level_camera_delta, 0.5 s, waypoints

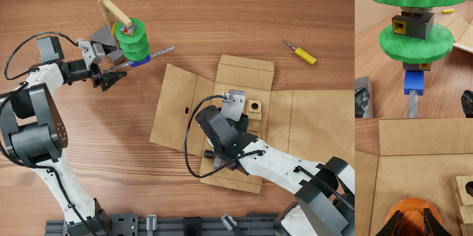R 109 833 302, 15 65 75, 98 0 -19, 22. L -213 784 442, 88 28 38, 39 1 -92, 78. Camera 890, -4 95 32, 100 5 0

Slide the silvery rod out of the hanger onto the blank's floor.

R500496500500500500535 L500496500500501496501
